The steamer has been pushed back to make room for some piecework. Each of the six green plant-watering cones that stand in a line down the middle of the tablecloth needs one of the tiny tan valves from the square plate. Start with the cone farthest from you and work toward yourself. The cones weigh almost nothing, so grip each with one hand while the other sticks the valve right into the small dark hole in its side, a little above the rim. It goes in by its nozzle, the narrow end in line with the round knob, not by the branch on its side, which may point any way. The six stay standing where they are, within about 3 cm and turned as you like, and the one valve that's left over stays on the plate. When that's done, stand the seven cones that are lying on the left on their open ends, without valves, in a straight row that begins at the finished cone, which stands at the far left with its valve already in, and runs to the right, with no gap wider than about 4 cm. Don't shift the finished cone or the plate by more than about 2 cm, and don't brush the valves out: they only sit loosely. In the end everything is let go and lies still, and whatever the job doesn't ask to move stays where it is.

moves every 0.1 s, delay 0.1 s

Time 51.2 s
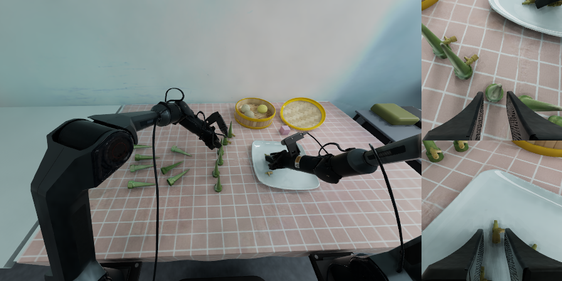C547 R562621344465566566588500547022 L509610353559580512522498402025

R501502504 L508499501501503500500
R501502503 L509497501501503500500
R501503503 L509497501
R501502503 L507497501
R501500503 L504497500
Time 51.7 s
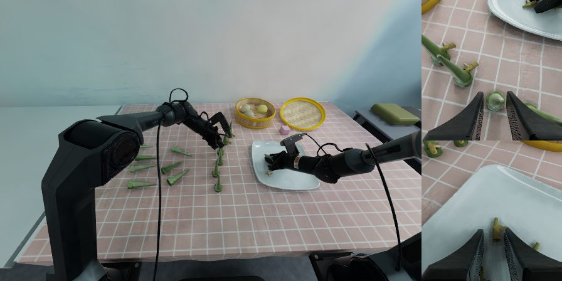C547 R562623344465567565588500547022 L512611354559580511521498402025

R501500503 L502497499
R501500503 L501497499
R501500503 L501497499
R501500503 L501497499
R501500503 L501497499
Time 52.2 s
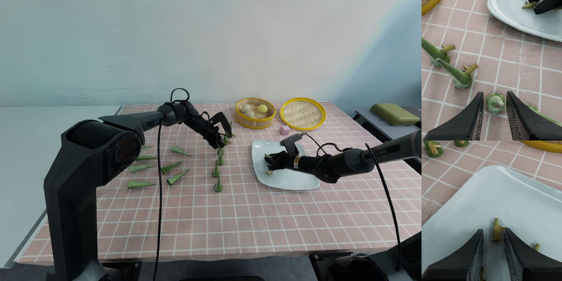C547 R562623344465567565588500548022 L513611354559580511520498402025

R501500502 L501498499
hold
hold
hold
hold
R500500499499500500478 L500500499500500500475
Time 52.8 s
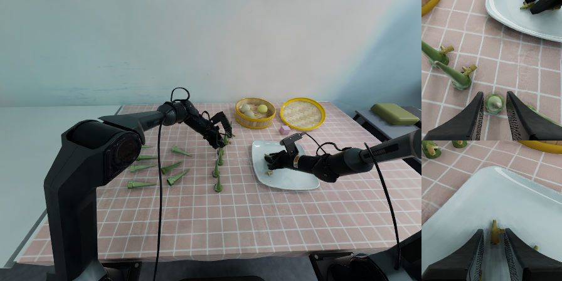C547 R562623345465567566588500547022 L513610354559580510519498402025

R500500499499500500478 L501500498500500499475
R500500499499500500491 L501500499500500500490
R500500499500500500493 L500500499500500500491
R493486499503495501493 L500501499500500499491
R486473500507491502493 L500502499500500500491
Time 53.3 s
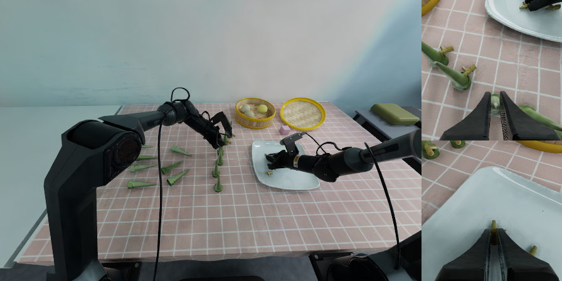C547 R562623345465567566588500547007 L513610354559580510519498402009

R484469501508491503493 L500502499
R474471503508487503493 L500502499
R464474503508482504493 L500502499
R470480503506485504493 L500502499
R466485501505483504493 L500502499
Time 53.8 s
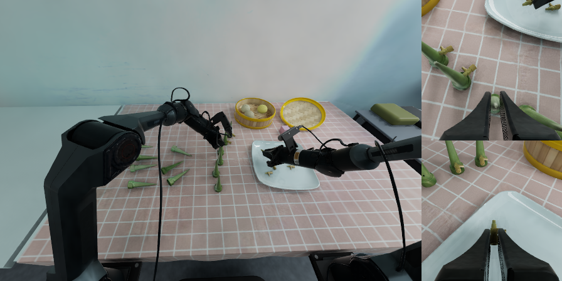C547 R555615346455562564580498559007 L513610354559580510519498402009

R461489500503481504493 L500502499
R455493500502477504493 L500502498
R452497499500475503493 L500502498
R453502498499475502493
R456504497498477502493
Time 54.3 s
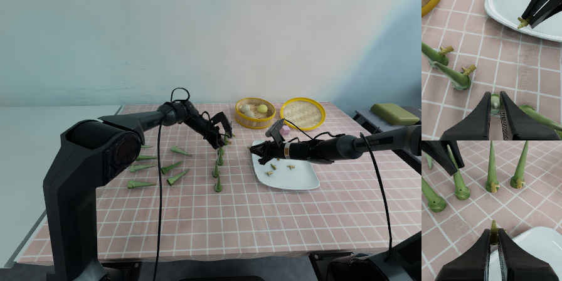C547 R540612347437559551562498578007 L513610354559580510519499402009

R468503496499483502493
R474504496499486501493
R477505497499488501493
R478505498499489501493
R480504498499490501493
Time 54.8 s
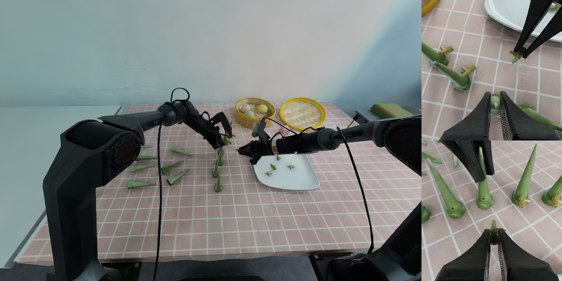C547 R529615348429560536544499590007 L513610354559580511519499402009

R485502497499493502494
R488502497499494502493
R489502498499495502493
R488502499499495502493
R488502499499495502493
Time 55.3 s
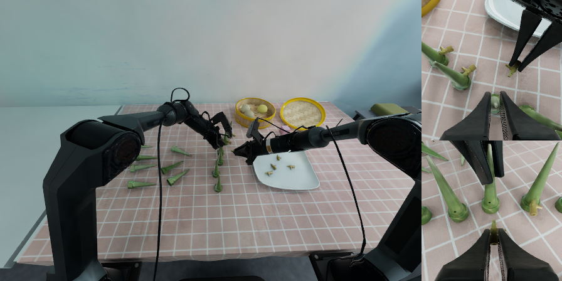C547 R525618348427561531538499592007 L513610354559580511519499402009

R488502498499495502493
R490501497499495502493
R492500497499496502493
R494498496500497502493
R495498496
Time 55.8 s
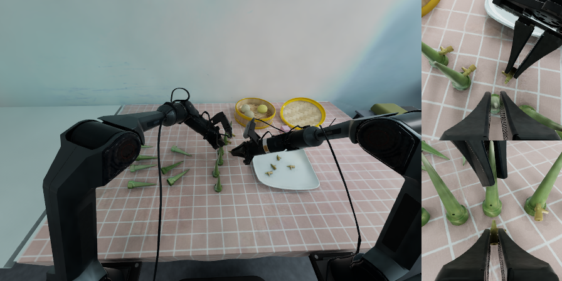C547 R523619349426561528536500593007 L513610354559580511519499402009

R495498496
R495498496
R496498497
R497499498
hold
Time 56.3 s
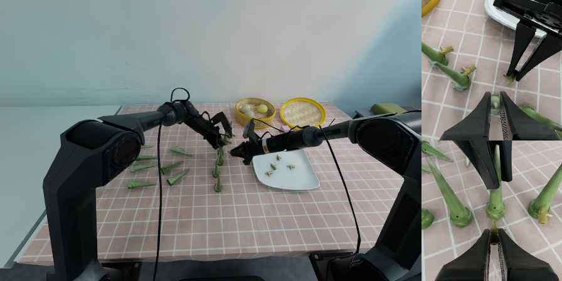C547 R522619348425560527534501594007 L513610354559580511519499402009

hold
hold
hold
R496500502
R493501503
R492501504
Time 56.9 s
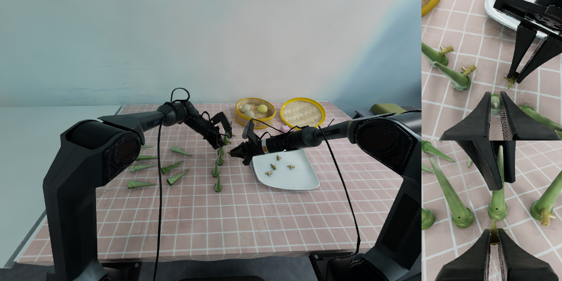C547 R521619348424560526533501594007 L513610354559580511519499402009

R493501505
R494501506
R495501507
R497501508
R499501507
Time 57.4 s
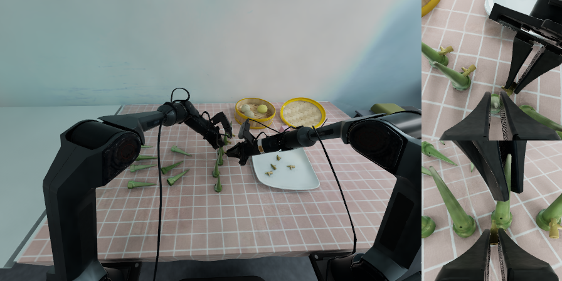C547 R517619348423559525531501595007 L513610354559580511519499402009

R500501506
R501501505
R502501505
R502500505
R502500505
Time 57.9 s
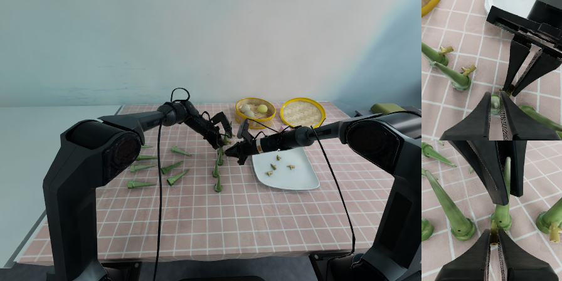C547 R516620349423559525532501595007 L513610354559580511519499402009

R502500504
R501500502
hold
hold
hold
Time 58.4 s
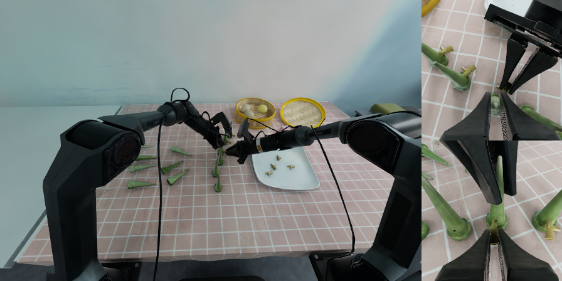C547 R517620350424560526534501594007 L513610354559580511519499402009

hold
R500500501
hold
R500501501
R500500502
R500500502
R501500502
R501500503
R500500503
R500500502
R500500502
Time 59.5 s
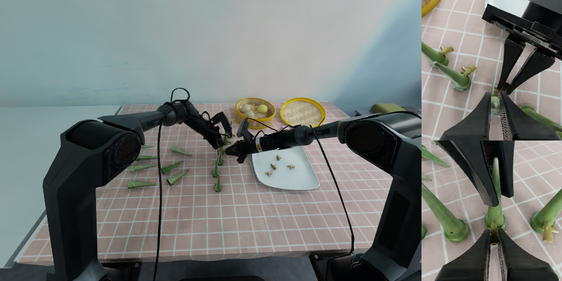C547 R517620351424560526534501594007 L513610354559580511519499402009

hold
hold
hold
hold
R500500500500505500493
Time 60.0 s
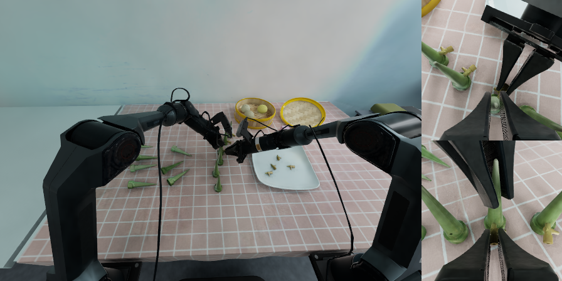C547 R516620351424560526533501594007 L513610354559580511519499402009

R498500499500510500493
R497501499500512499493
R497500500500511499493
R498500501500507499493
R498500501500504499493
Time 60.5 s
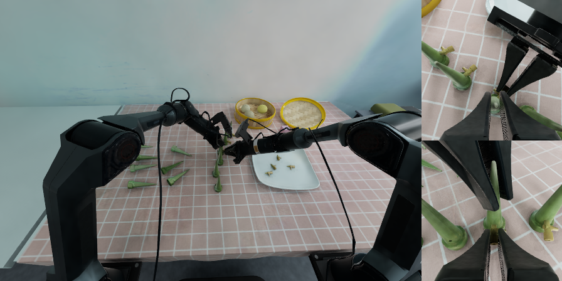C547 R516620351427560533543501590007 L513610354559580511519499402009

hold
hold
hold
hold
hold
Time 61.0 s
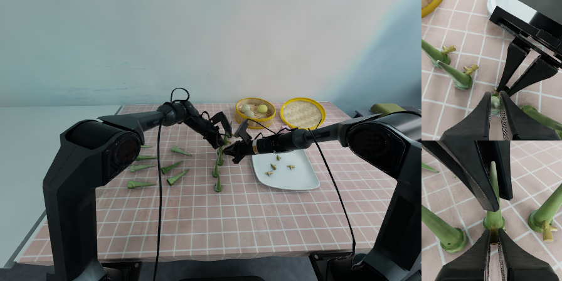C547 R515620351429561535545501589007 L513610354559580512520500402009

hold
hold
hold
hold
R499500500500500500516
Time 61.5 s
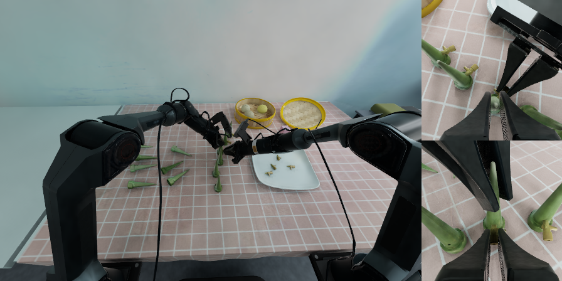C547 R515620351429561536546501589007 L513610354559580512520500402009

R499500500500500500516
R500500499500500500512
R502499500
R504498499 L500499501500500500521
R505497497 L499499501500499500521
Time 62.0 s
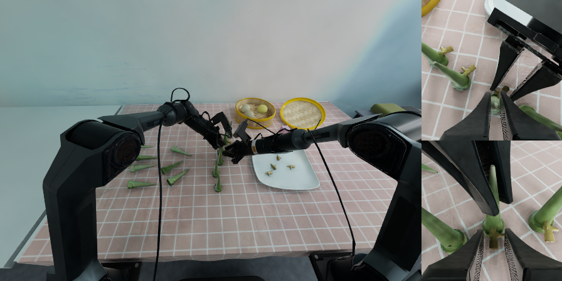C547 R515620351430561536546501589022 L513611353559580510519499402012

R507495495 L499499503501499500514
R509493494 L497494509503498499500
R517490493500505502500 L486483507505495499500
R524488491499510505500 L475474504505492499500
R527488491499513506500 L469470501505491499500
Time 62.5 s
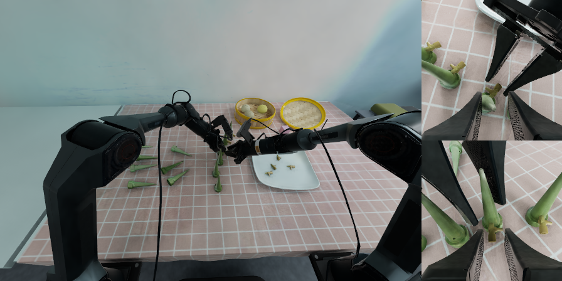C547 R518618349431561538549501587022 L513612350559581507518495402028

R527488494499515506500 L476461502508492497500
R525489496500515506500 L484455501510494496500
R523490498501515506500 L490453500511495496500
R525491499501516505500 L493452496511495495500
R526491499501517504500 L494452492512494494500
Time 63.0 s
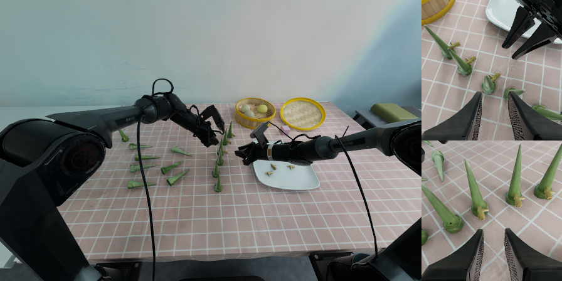C547 R529614347437557552566505575022 L505597348560578518525504403028

R525492499501516504500 L494455491511493494500
R528494499501517503500 L495480487505493496500
R530496499501518502500 L495505483499493498500
R528496499501517501500 L495517483497493499500
R528497499501517501500 L496525487495494501500
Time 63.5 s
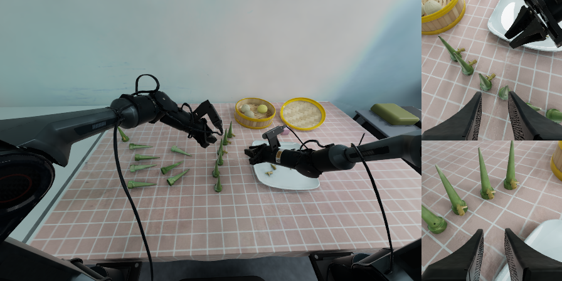C547 R539612346449555567582508556022 L502590341560575526531508405028

R529498498501517500500 L498528492494495502500
R527499497501516500500 L499527495494496502500
R531499496500518499500 L505530499494497502500
R536500496500521499500 L510531502495498501500
R541502496499524498500 L509519504498498500500
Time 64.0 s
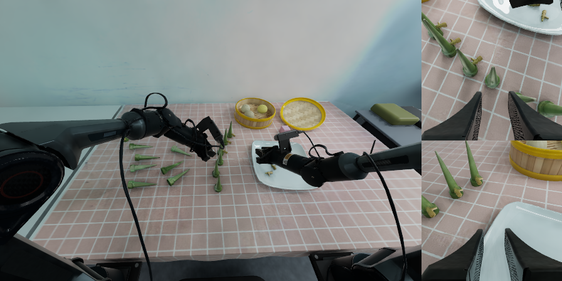C547 R551611346468555577594507534022 L502603336556580520534499406028

R541503496498524498500 L505508504
R529502497499517498500 L502499505
R525503497498514498500 L501498505
R522504496498512498500 L501498504
R521504496498512498500 L500498504
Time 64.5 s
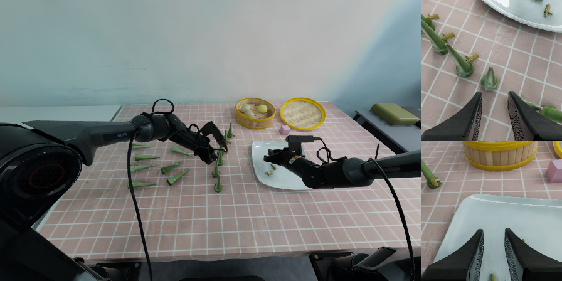C547 R564612344490557582600505508022 L504607336556581519535497406028

R518503497498511499500 L500498503
R514504498498509499500 L500499502
R511505498497508499500
R508506499497507499500
R506507500497506499500
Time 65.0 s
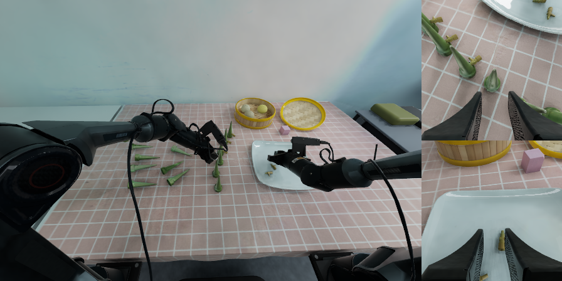C547 R571614343505561579600503492022 L504607337556580520536498407028

R506507501497506499500
R506508502497506499500
R504506502498505499500
R502503502
R501501502
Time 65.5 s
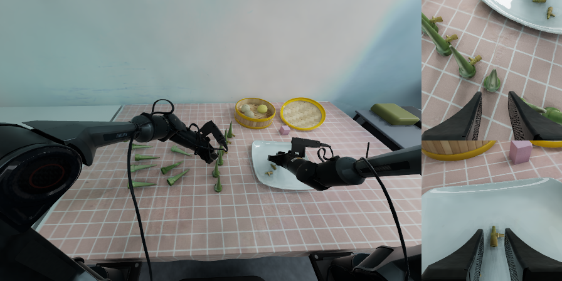C547 R573617342512564576599502483022 L504607337556580520536498407028

R500500502
R500500502
R500500503
R501499503
R501499502
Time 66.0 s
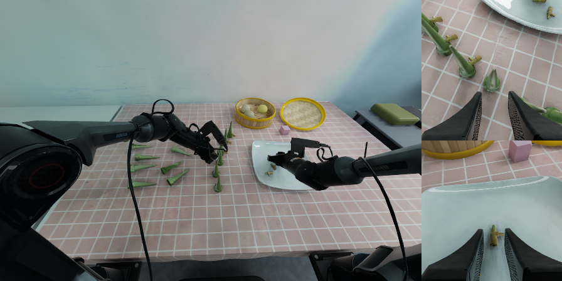C547 R573618342512564576598502482022 L504607337556580520536498407028

hold
hold
hold
hold
hold
hold
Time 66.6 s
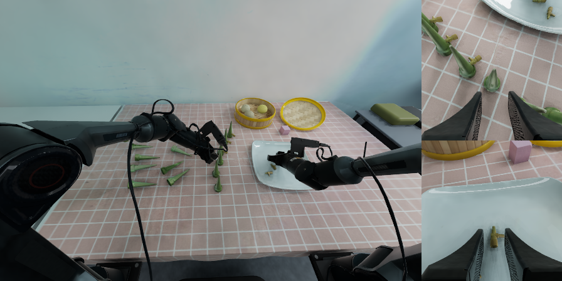C547 R573617343512564576598502483022 L504607337556580520536498407028

hold
hold
R500505500499500499500 L506502503500501500500
R500509500497500499500 L511505506500503500500
R500509501497500499500 L513505507500504500500
R499508501 L514504507501504500495
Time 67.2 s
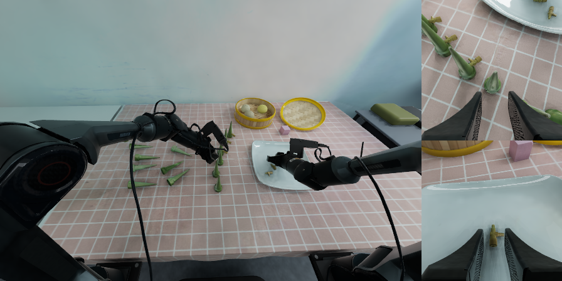C547 R573619343513565575599500483022 L505608338556580520535498406028

R499507501498500499500 L513502506501503500495
R500506500 L512502504501503500500
R500504501498500499500 L511502504
R500503501 L508502503500503500500
R500503501 L509500503
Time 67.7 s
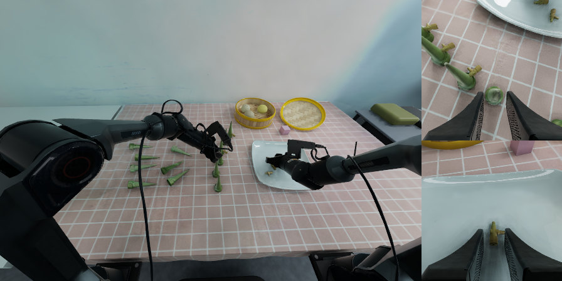C547 R573621343514566574599498483022 L509610340557580519533499405024

R500505499 L510499504
R500504499 L508499501
R500502499 L505500499
L503501498
L503500499
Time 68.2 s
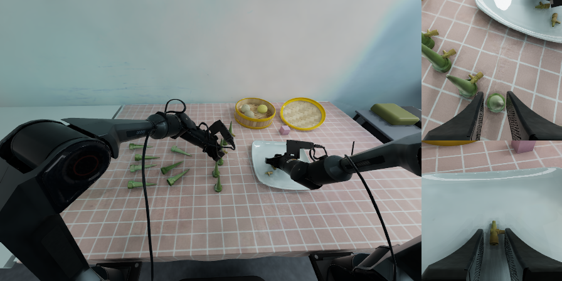C547 R573623343514567573599497484022 L511610341557580519532499405024

L503500499
L502500499
L502500499
hold
hold
hold
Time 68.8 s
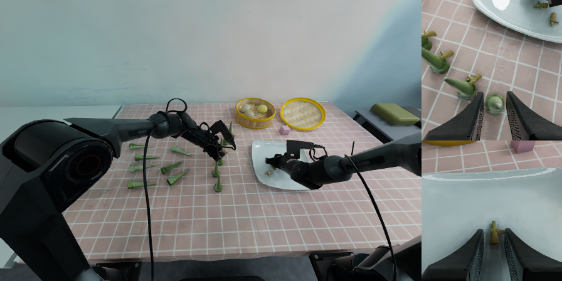C547 R573623343514567573599497484022 L511610341557580518531499405024

hold
hold
R500501500500500501477 L500500499501500500475
R500500500500500501477 L500500498500500500475
R500500500500500500491 L500500498500500500490
R500501500500500499494 L500500498500499500492
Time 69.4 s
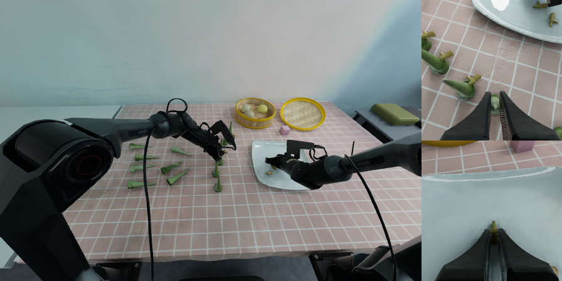C547 R573623343514567573598499483007 L512610341557580517530499405009

R495488500504493500494 L499497498500504500492
R491476499509487500494 L499494498500509500492
R484473497510482501494 L499496499501513500492
R479476496510480501494 L498499500501515500492
R474481496509478501494 L496505502501512500492
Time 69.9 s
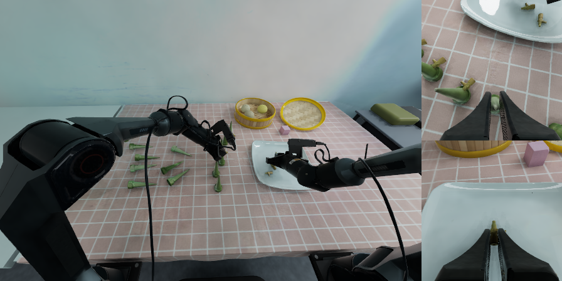C547 R569617343502562579600500497007 L513609340559580511521498402009

R472485495508478501494 L496507502501510500492
R470487494506477502494 L496505502501505500492
R469489494505477502494 L497502502
R468492493504477502494 L497502502
R468493493503477502494 L497502502
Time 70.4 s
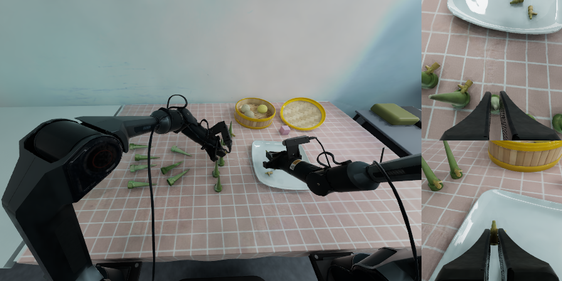C547 R557612341475555580596501529007 L513610339560580505510499400009

R469495493502477503494 L497502502
R469497494501476503494 L497502502
R468498495500476502494 L497502502
R468499495499476501494 L497502502
R470500494499477500494 L498502501
